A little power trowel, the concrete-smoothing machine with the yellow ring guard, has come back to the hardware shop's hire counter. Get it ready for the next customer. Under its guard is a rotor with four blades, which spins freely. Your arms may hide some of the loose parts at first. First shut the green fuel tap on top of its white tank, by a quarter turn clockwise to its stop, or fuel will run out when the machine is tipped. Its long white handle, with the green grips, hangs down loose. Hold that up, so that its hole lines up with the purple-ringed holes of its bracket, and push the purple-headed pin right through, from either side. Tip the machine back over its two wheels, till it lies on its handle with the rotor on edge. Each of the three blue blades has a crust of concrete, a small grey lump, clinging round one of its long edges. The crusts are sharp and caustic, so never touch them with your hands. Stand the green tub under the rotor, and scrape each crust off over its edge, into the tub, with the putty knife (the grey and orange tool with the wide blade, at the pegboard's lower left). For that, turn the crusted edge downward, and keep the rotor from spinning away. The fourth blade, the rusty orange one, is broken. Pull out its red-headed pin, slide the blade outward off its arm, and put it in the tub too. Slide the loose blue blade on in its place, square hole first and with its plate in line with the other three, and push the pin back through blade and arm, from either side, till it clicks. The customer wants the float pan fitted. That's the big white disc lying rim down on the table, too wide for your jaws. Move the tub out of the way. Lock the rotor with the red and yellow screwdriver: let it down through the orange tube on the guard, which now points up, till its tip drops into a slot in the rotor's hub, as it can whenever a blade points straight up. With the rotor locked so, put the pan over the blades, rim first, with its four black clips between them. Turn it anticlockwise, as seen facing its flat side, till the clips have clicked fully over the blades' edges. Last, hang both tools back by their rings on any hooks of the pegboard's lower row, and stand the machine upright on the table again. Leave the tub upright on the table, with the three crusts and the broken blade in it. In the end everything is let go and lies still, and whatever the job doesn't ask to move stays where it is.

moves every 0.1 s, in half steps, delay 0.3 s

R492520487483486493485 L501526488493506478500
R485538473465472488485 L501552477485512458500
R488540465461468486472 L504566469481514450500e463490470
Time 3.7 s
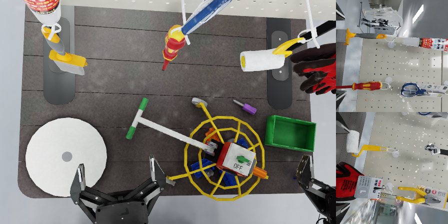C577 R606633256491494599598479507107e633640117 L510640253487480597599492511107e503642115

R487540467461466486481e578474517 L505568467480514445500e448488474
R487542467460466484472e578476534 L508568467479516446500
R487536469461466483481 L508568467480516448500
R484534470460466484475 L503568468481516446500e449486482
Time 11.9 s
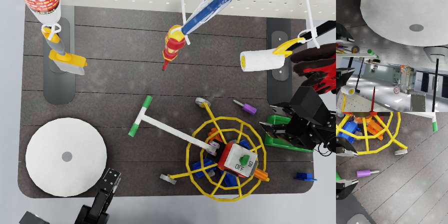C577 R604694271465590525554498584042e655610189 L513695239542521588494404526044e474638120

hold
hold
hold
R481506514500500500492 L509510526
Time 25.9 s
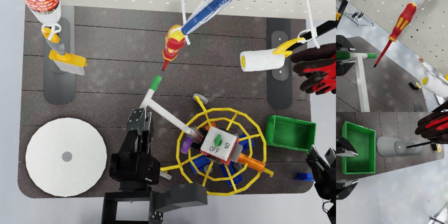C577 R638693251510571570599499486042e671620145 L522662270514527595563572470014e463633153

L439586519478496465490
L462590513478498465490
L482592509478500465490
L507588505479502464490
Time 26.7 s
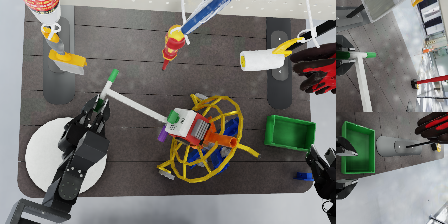C577 R638693251510571570599499486042e671620145 L506695278535541584588516456014e468635155

L512540504491500482490
L509534504492500483490
L507530505493500485490
L507516505496500492527
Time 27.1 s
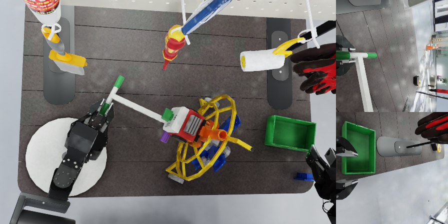C577 R638693251510571570599499486042e671620145 L509706278542542580589497455014e476637161

L507504505498500496527
L505496503499500497521
L499500502500498500505
hold
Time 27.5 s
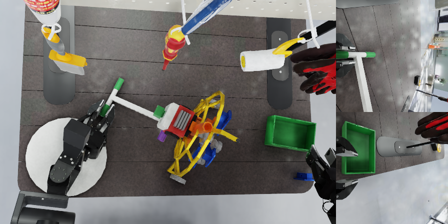C577 R638693251510571570599499486042e671620145 L510710278545542579588490454035e480637165

hold
hold
hold
hold
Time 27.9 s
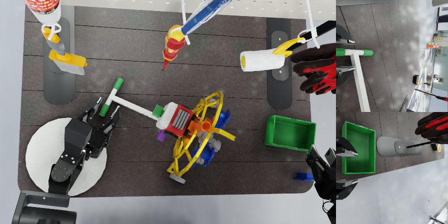C577 R638693251510571570599499486042e671620145 L510710278545542579589490455039e479637164

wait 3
L492472487
L485446475
L468418473504498501500
L465402476507494500500
R510520514500500500493 L457394488514490500500
R522540528500500500493 L456392497519488501500
R523546530500502500494 L452394499519484501500
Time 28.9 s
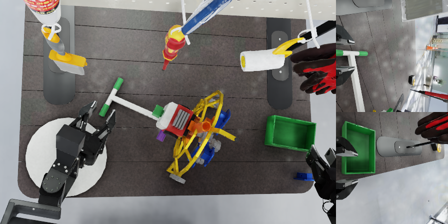C577 R638693251510571570599499486042e670620145 L506698275543541580590490457039e470637155

R518544530 L452394499519484501500
R507542525 L454396500517486500500
R504538519 L453394502516486501500
R499520512500500500466 L458392508516488501500
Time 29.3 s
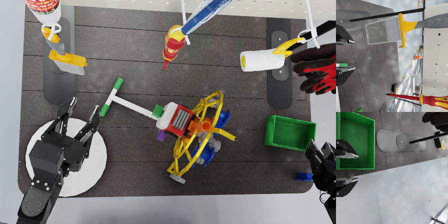C577 R642703256510571569599500486035e667624148 L495673274532528590594496467039e460633144

R499506504500500500466 L465394515513490502500
R499500502500500500479 L476398525507494500505
L486400534504498501505
L490418532
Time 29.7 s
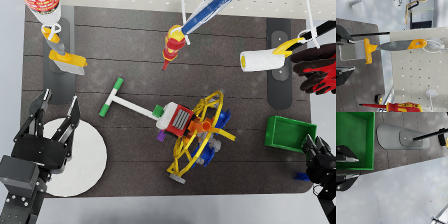C577 R642708258511571570599499485003e663627150 L486651276523519595597500476039e455630141

L495438525
L498470513
L499484504
hold
